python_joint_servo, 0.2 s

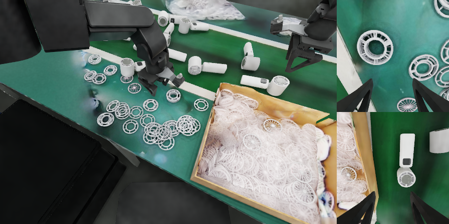R joints -96 55 111 -83 -83 39 71, 564 -336 159, 0 -1 -100, 92 -39 0, 54. L joints 81 -16 -104 70 41 -66 -36, 563 59 43, -6 -6 -100, -78 63 1, 61. Torso joints 100. Base. Camera 217 26 467, 50 0 -86, 0 -100 0
right.servo_j([-1.684, 0.961, 1.939, -1.451, -1.455, 0.672, 1.237])
right.gripper.move(0.054)
left.servo_j([1.409, -0.282, -1.808, 1.217, 0.708, -1.158, -0.634])
left.gripper.move(0.061)
torso.move(0.100)
base.move(0.000, 0.000, 0.000)

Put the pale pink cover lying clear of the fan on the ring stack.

right.gripper.move(0.055)
left.servo_j([1.411, -0.330, -1.793, 1.229, 0.593, -1.201, -0.563])
left.gripper.move(0.063)
base.move(0.000, 0.000, 0.001)
